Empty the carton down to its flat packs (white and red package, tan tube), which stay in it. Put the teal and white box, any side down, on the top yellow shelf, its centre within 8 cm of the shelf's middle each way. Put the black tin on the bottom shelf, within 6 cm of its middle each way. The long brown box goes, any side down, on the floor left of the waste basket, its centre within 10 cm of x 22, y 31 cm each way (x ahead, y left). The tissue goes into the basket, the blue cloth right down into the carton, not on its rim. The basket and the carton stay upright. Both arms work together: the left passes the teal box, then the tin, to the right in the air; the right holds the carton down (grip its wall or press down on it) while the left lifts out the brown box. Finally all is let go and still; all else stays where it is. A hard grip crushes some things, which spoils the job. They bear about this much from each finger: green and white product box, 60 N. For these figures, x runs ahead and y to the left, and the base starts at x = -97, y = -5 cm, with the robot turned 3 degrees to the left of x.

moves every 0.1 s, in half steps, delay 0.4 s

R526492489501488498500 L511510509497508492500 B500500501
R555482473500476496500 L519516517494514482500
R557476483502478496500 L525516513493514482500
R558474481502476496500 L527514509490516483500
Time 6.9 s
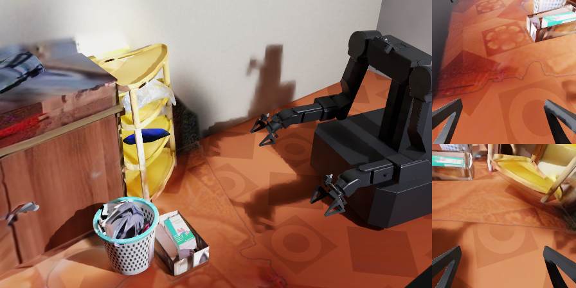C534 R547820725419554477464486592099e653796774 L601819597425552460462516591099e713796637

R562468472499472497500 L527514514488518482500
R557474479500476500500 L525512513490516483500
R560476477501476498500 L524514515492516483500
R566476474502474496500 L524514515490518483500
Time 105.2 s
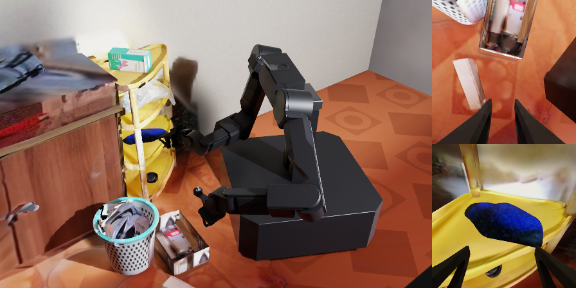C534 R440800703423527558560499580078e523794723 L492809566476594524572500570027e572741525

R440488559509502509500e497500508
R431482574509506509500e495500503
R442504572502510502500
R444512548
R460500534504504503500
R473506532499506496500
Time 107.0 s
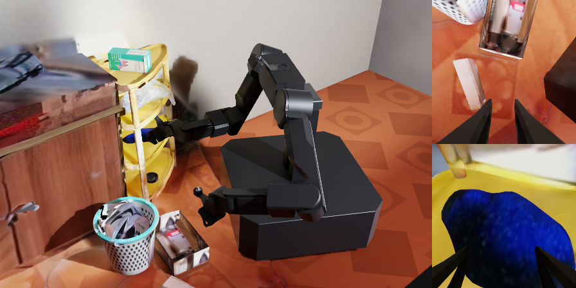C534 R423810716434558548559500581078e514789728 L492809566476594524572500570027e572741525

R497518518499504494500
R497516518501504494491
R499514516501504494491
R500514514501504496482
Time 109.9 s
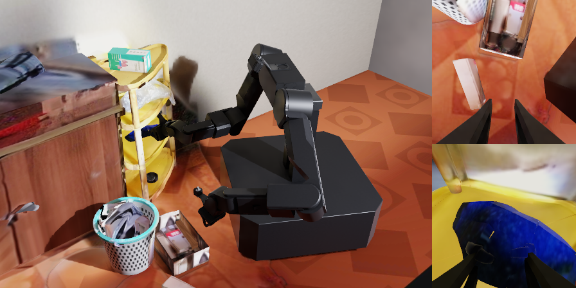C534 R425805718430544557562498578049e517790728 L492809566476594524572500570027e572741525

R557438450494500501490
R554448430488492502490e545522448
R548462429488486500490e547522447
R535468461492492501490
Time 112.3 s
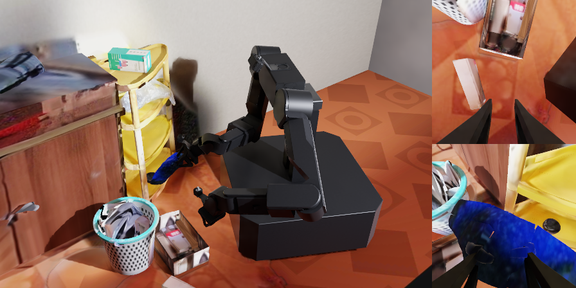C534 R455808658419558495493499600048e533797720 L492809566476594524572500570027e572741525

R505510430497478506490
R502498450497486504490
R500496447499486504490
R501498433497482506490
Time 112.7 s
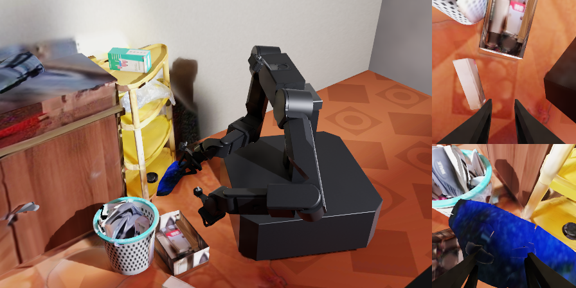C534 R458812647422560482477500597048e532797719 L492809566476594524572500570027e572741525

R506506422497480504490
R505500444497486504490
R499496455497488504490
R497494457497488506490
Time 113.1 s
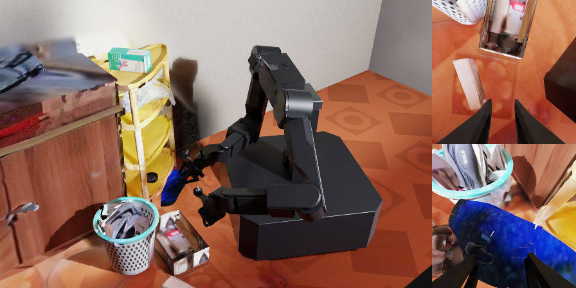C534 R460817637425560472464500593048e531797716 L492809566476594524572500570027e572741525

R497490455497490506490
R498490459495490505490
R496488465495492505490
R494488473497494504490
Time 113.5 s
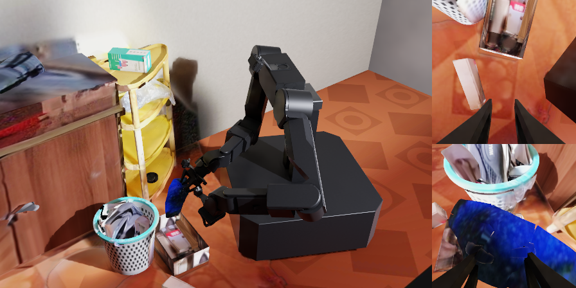C534 R463821628429561465456500590048e529797713 L492809566476594524572500570027e572741525

R495482471497494506490
R495480471497494506490
R495482471497494506490e475494490
R493482470495494505490e473494490
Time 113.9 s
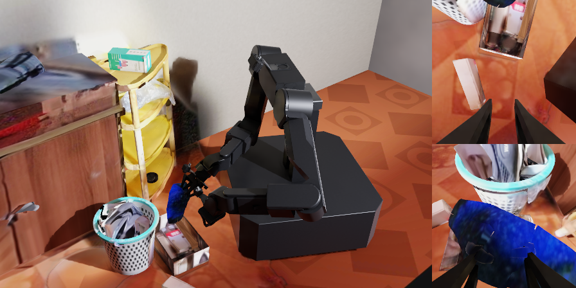C534 R464823622431561461450500587048e528797710 L492809566476594524572500570027e572741525

R491480478497494508490
R490482488497498506490
R492482489497498506490
R492480489497498506490
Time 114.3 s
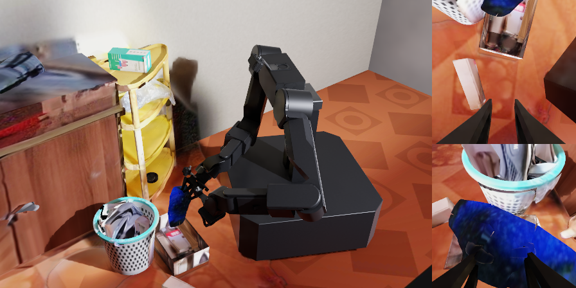C534 R465824620433562459448501586048e527796709 L492809566476594524572500570027e572741525

R492480489497498506490
R492478489497498506490
R491482491497498506490
R495488493
R499494496
R501496496
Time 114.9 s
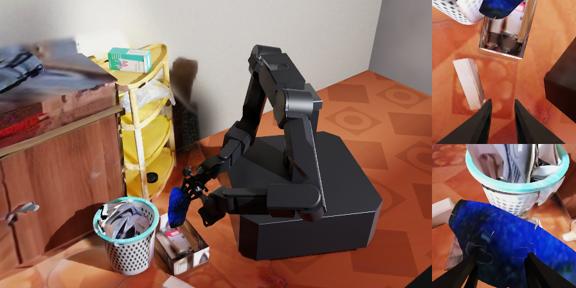C534 R465824618433561458447500585048e525796708 L492809566476594524572500570027e572741525

R501496496
R500496498
hold
hold
hold
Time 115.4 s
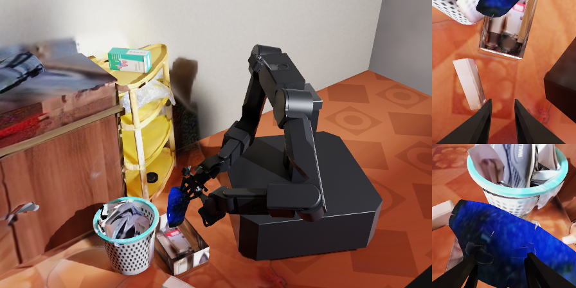C534 R464823617432560457446500584048e524795708 L492809566476594524572500570027e572741525

hold
hold
R494532497502488498490
R489562494503476494490
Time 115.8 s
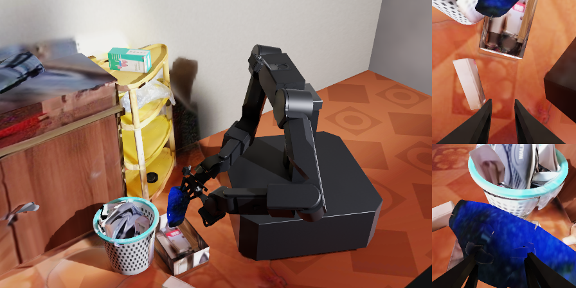C534 R464822617432559456446500584048e524795708 L492809566476594524572500570027e572741525

R481568515509484495490
R476586535515488494490
R484594524513482492490
R482576525513488496490
R483580530513494494490
R488592522514492490490
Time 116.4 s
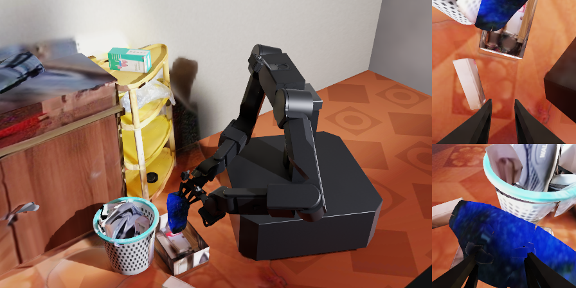C534 R464827612441559445434503575048e520794709 L492809566476594524572500570027e572741525

R488578524513496492490
R489574518513498492490
R497578504512494490490
R495582505514496488490
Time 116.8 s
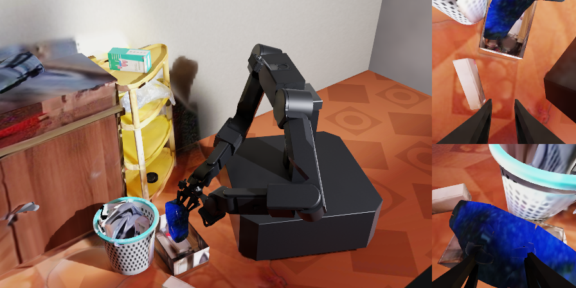C534 R462839612449563442426502567048e516792709 L492809566476594524572500570027e572741525

R494576513514500490490
R495554515509502493490
R500548512509502491490
R499544506509502493490
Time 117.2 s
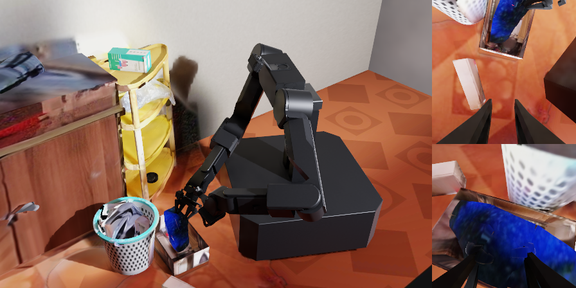C534 R460851613455569444423501563048e512790706 L492809566476594524572500570027e572741525

R497542506507502493490
R501532506505502495490
R500532514507504495490
R500532512507502495490
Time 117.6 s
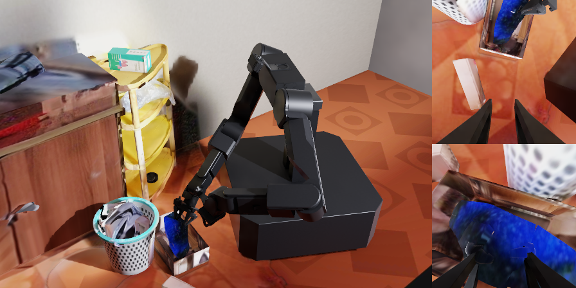C534 R459860614458574447422501563048e509789701 L492809566476594524572500570027e572741525

R499528508505502497490
R499526506505502497490
R503530509505502495490
R503528509505502495490
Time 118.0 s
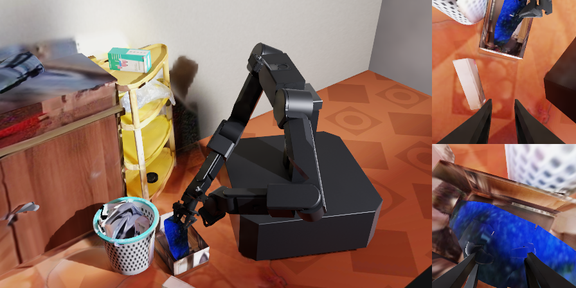C534 R459864614460576449422501563048e508787697 L492809566476594524572500570027e572741525

R500522510505502495490
R500516510e489494492
R501514508e490496496
R500512510
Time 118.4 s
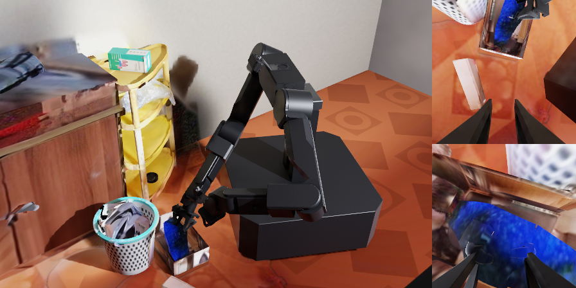C534 R459867613460577450422501563048e507786694 L492809566476594524572500570027e572741525

R500514514
R502514512
R502512511
R503510509
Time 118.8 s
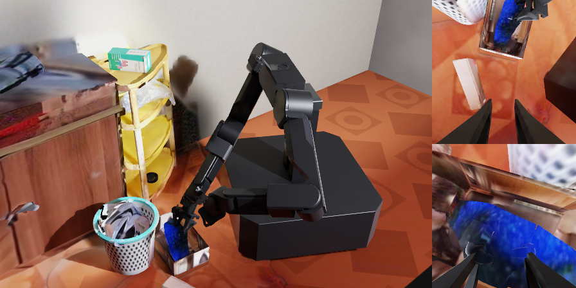C534 R459868612462578451422502563048e506785692 L492809566476594524572500570027e572741525

R501506504
R501506504
R501506504
R501506504
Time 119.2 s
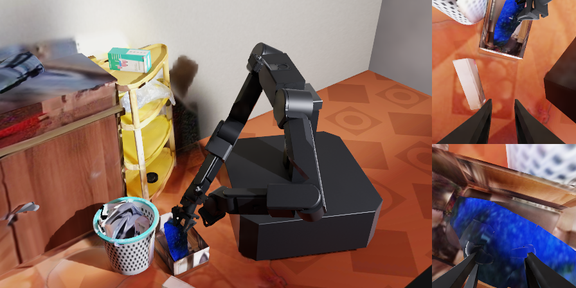C534 R459868613462579451423501563048e506785692 L492809566476594524572500570027e572741525

R501504504
R502504502
hold
R500502500500500500523
R500502500500500500523
R500502500500500500515
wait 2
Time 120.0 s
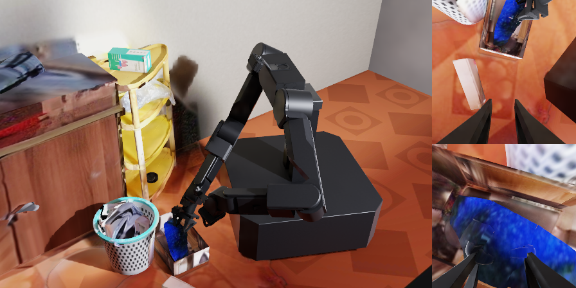C534 R459869614462579452423501563048e506785692 L492809566476594524572500570027e572741525

hold
hold
R498462500
R496422499
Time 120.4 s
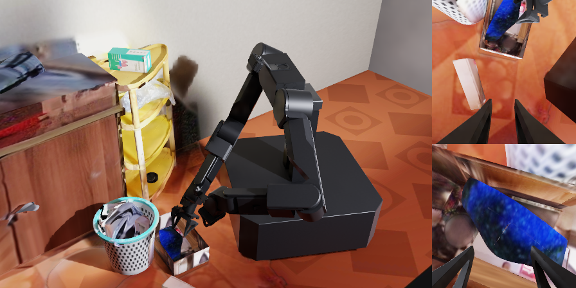C534 R459869614462579452423501563068e506785692 L492809566476594524572500570027e572741525

R497388495491496507500
R506386503491496505500
R514390527491496503500
R515390545493498505500
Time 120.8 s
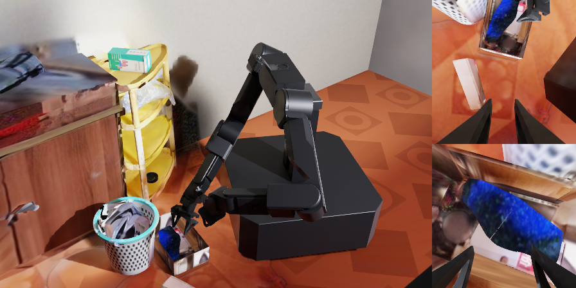C534 R459868616463582456424500565068e506785693 L492809566476594524572500570027e572741525

R513390559493500505500
R515386555493498505500
R511426530493498505500
R506466503493498505500
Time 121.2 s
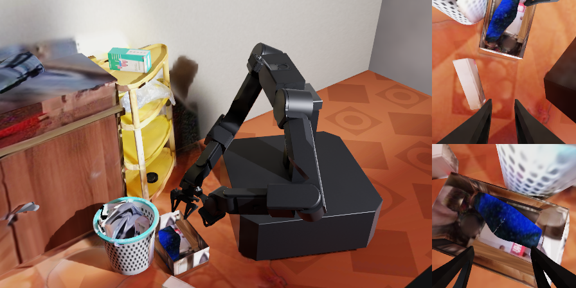C534 R459846620463581454423501564068e506787710 L492809566476594524572500570027e572741525

R506498499
R506502501
R506502501
R506502499
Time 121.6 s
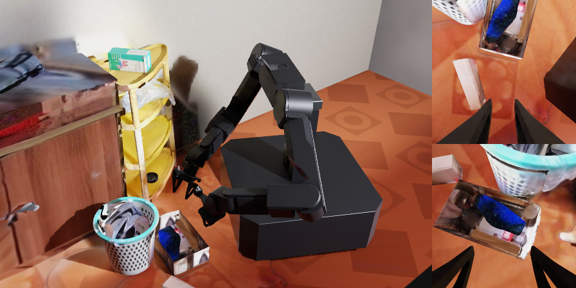C534 R461829629461579453423500564068e507786724 L492809566476594524572500570027e572741525

hold
hold
hold
hold
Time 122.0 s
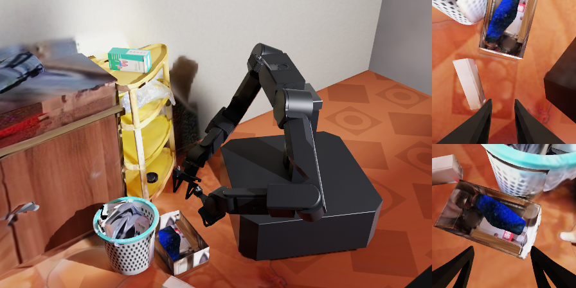C534 R461830629461579453423500564068e507786724 L492809566476594524572500570027e572741525

hold
hold
hold
hold
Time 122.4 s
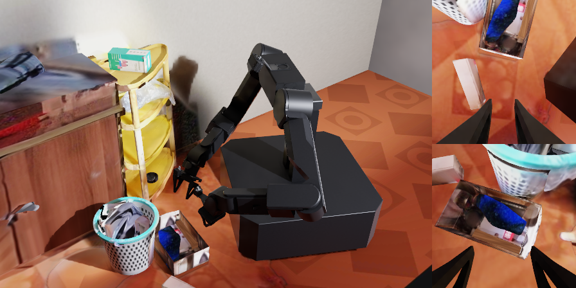C534 R462829629461579452423500564068e508786724 L492809566476594524572500570027e572741525

hold
hold
hold
hold
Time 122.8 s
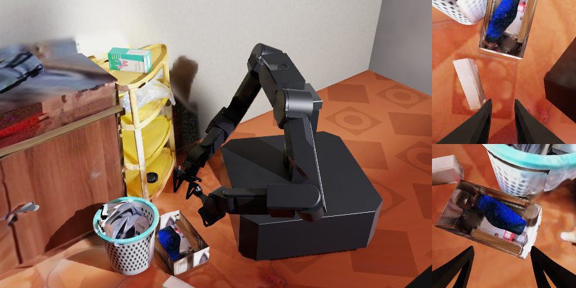C534 R462829629461579452423500564068e508786724 L492809566476594524572500570027e572741525

hold
hold
hold
hold
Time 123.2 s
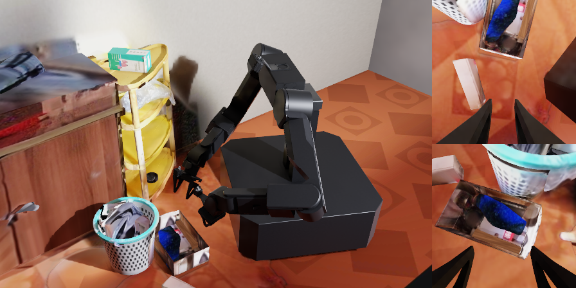C534 R462829629461579452423500564068e508786724 L492809566476594524572500570027e572741525

done
